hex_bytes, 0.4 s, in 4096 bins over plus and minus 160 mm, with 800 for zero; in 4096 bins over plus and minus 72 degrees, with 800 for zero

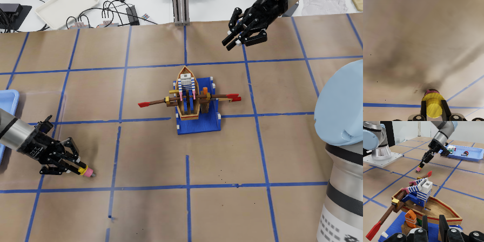R 112 475 458, -77 43 -47, -52 0 85, 19. L -357 659 143, 62 72 -33, 69 -29 66, 23. Camera 698, -5 91 41, 100 5 0

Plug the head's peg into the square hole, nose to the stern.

800800800800800800C82813B3B5A88B7882610FFF
